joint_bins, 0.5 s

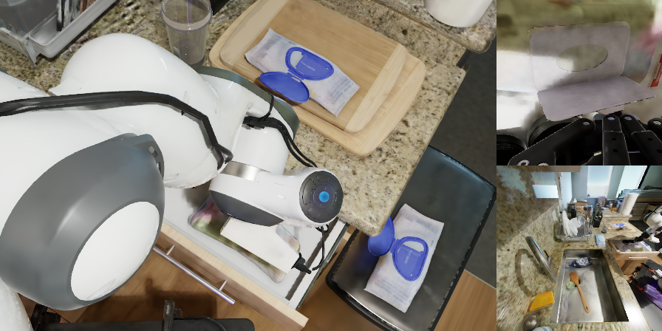R joints -10 19 -30 -140 74 147 -76, 396 -296 -26, 40 16 -90, 43 84 34, 0. Camera 4 -198 846, 47 -9 -88, -4 -100 8

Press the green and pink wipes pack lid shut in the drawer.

122 143 134 129 153 125 103 1
